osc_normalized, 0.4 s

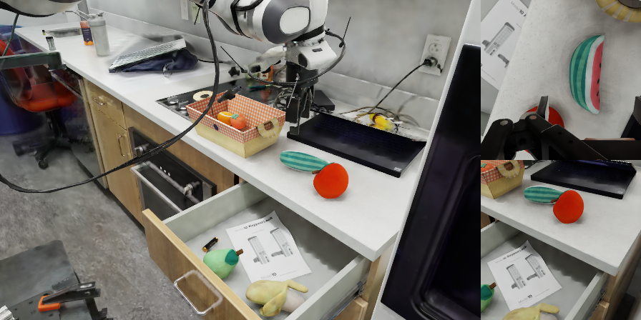R 758 91 333, 8 2 -100, 88 48 8, 86. Camera 179 -447 695, 51 69 -51, 81 -59 0

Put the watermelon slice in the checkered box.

[-0.006, 0.004, 0.005, 0.000, 0.000, 0.000, -0.93]
